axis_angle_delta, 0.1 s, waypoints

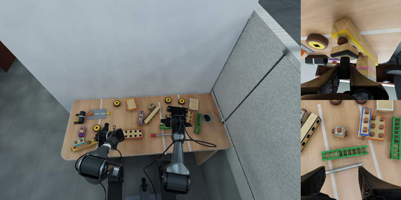R 230 -201 167, 39 -8 -92, -20 -98 0, 53. L 193 275 88, 23 72 -65, -97 21 -12, 17. Camera -173 -37 1026, 56 -3 -83, -4 -100 0

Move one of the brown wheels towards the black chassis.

right position: 0.0 0.0 0.1; rotation: -0.91 -0.22 0.36 0.5; gripper: 5.3
left position: 0.0 -0.2 -0.6; rotation: -0.94 -0.07 0.34 0.2; gripper: 0.0
